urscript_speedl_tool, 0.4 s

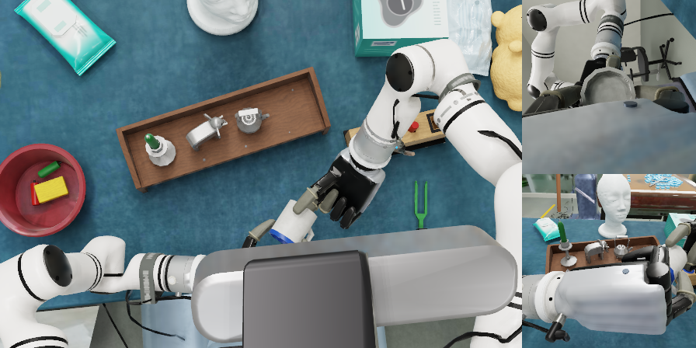R 62 900 78, -85 3 -53, 13 98 -14, 50, tips -6 64 132, -6 135 139, -13 89 82, -31 89 77, -50 95 73. L 41 897 44, 57 11 81, 80 -30 -52, 51, tips -6 57 131, -5 130 138, 6 83 82, 24 84 76, 43 90 74. Camera 1111, 0 99 15, 100 0 0

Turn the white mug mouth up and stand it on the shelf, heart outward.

speedl(in_tool([0.003, 0.002, 0.002, 0.00, 0.00, 0.00]), a=5) # right
rq_move(70) # right
set_thumb([0.000, -0.011, 0.001]) # right
set_index([0.001, 0.012, 0.001]) # right
set_middle([0.000, 0.000, 0.000]) # right
set_ring([0.000, 0.000, 0.000]) # right
set_little([0.000, 0.000, 0.000]) # right
speedl(in_tool([0.003, 0.001, 0.000, 0.00, 0.00, 0.00]), a=5) # left
rq_move(255) # left
set_thumb([0.000, 0.000, 0.000]) # left
set_index([0.000, 0.000, 0.000]) # left
set_middle([0.000, 0.000, 0.000]) # left
set_ring([0.000, 0.000, 0.000]) # left
set_little([0.000, 0.000, 0.000]) # left
